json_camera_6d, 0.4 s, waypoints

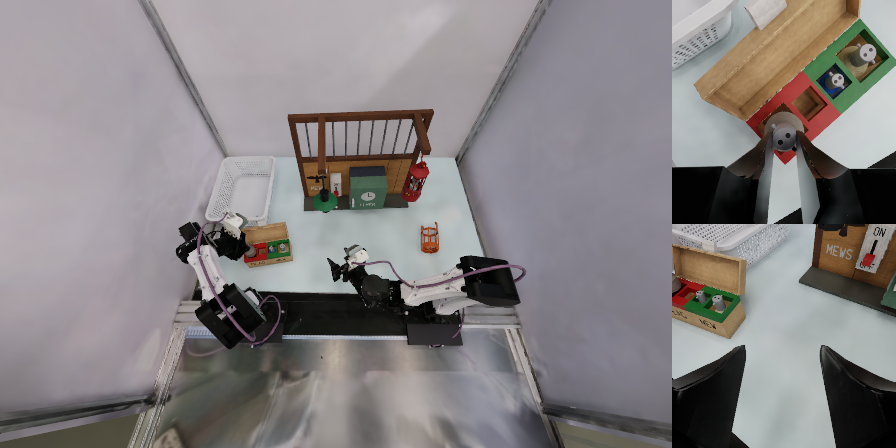R 8 102 831, -55 -71 45, 84 -47 28, 62. L -330 79 917, 41 -21 89, 85 44 -29, 19. Camera 961, -2 -50 -86
{"right": {"position": [0.008, 0.102, 0.831], "rotation": [-0.016, -0.527, -0.850, 0.836, -0.474, 0.278], "gripper": 0.062}, "left": {"position": [-0.330, 0.079, 0.917], "rotation": [0.335, -0.872, -0.357, 0.850, 0.443, -0.285], "gripper": 0.019}}

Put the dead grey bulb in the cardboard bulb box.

{"right": {"position": [0.008, 0.102, 0.831], "rotation": [-0.024, -0.523, -0.852, 0.836, -0.478, 0.270], "gripper": 0.063}, "left": {"position": [-0.330, 0.082, 0.922], "rotation": [0.337, -0.869, -0.363, 0.851, 0.446, -0.277], "gripper": 0.000}}
